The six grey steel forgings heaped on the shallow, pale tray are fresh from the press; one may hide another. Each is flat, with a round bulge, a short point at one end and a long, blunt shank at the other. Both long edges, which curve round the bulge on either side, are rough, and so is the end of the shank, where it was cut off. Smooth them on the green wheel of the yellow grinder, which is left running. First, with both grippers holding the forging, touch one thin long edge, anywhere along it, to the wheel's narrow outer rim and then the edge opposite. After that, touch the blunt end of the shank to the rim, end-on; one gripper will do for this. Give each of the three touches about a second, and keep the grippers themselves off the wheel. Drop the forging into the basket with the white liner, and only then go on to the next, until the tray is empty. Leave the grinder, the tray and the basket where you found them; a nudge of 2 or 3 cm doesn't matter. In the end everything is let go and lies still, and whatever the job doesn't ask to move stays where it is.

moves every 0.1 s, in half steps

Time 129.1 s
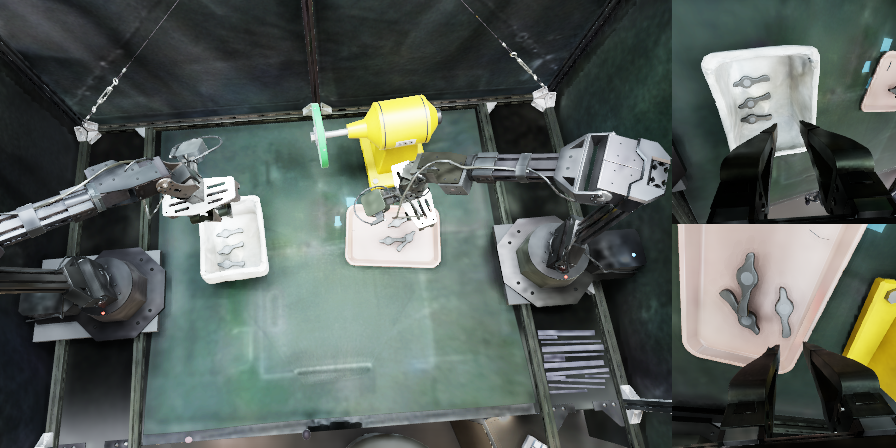C571 R540751343501600499466501594024 L441726330525597505595475515022

hold
hold
hold
hold
hold
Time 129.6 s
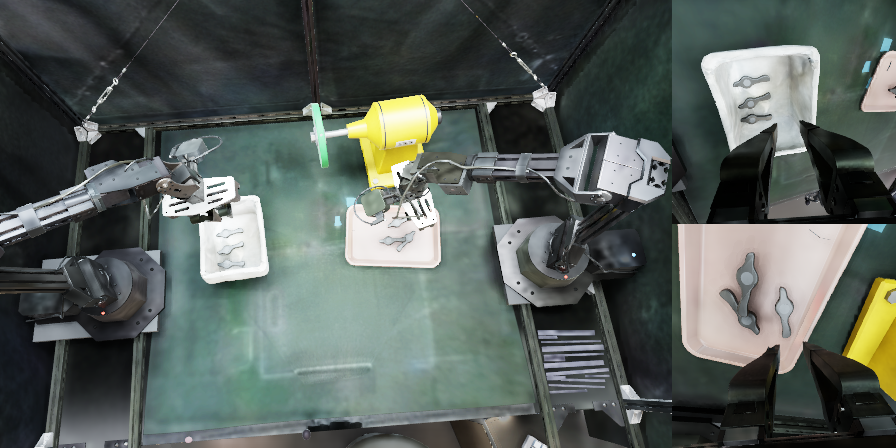C571 R540751343501600499466501594024 L441726330525597505595475515022

hold
hold
hold
hold
hold
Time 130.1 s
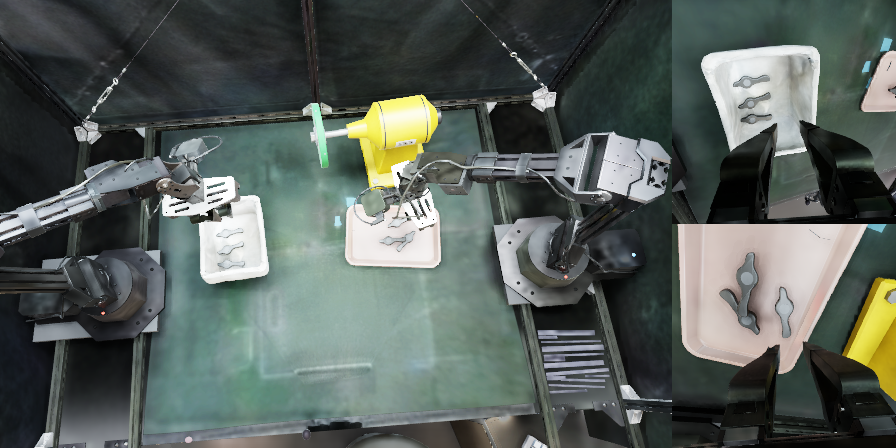C571 R540751343501600499466501594024 L441726330525597505595475515022

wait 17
R502508498500502500500 L500486500500500496500
R504516496500504500500 L502472502503500492500
R504518496500506500500 L509466507504498482500
R504520496498508498500 L517466512504498474500
R504520498500508498500 L525470516505498470500
